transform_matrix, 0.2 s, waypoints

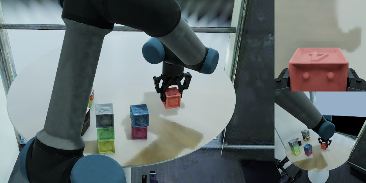R 565 -190 72, 0 0 -100, 26 -97 0, 49. Camera -562 -97 873, 82 2 -57, 3 -100 0
matrix: 0.966 0.260 0.000 0.565 0.260 -0.966 0.003 -0.190 0.001 -0.003 -1.000 0.072; gripper: 0.049

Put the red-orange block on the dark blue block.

matrix: 0.966 0.259 0.001 0.564 0.259 -0.966 0.003 -0.189 0.001 -0.003 -1.000 0.077; gripper: 0.009
